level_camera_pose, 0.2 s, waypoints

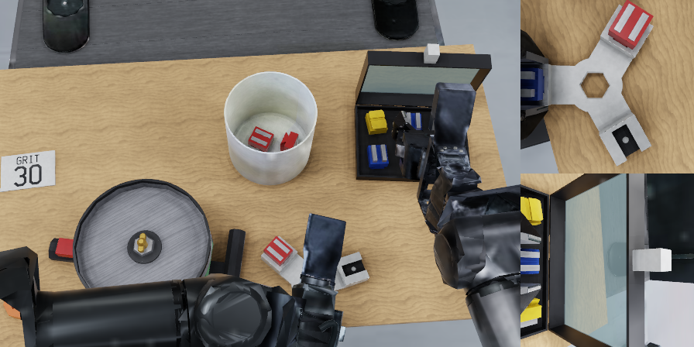R 243 836 435, 2 57 82, 100 0 -3, 40. L 61 862 134, 4 99 17, 98 -1 -21, 40. Camera 895, 0 92 39, 100 0 0
R561709359502557582600500497040 L515716284504599517598499479040

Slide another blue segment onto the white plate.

R560711360502558582600500497040 L515716284504598517598500480000
